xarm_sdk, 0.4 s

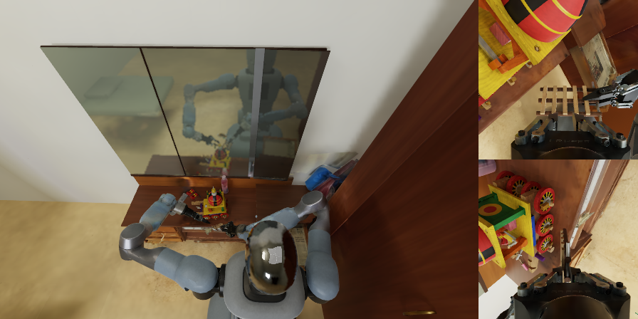R 348 210 133, 33 68 -65, -78 -19 -60, 12. L 377 296 140, -17 -79 -59, -49 -45 75, 23. Camera -124 76 1340, 66 2 -75, 3 -100 0
right.set_servo_cartesian([348.1, 210.1, 132.6, -137.5, 28.2, -53.1])
right.set_gripper_position(101)
left.set_servo_cartesian([376.8, 295.6, 140.5, 128.3, -18.1, -25.7])
left.set_gripper_position(186)

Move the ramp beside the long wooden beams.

right.set_servo_cartesian([348.2, 210.0, 133.0, -137.0, 27.6, -52.4])
right.set_gripper_position(0)
left.set_servo_cartesian([372.8, 283.2, 131.5, 128.1, -17.9, -25.5])
left.set_gripper_position(183)
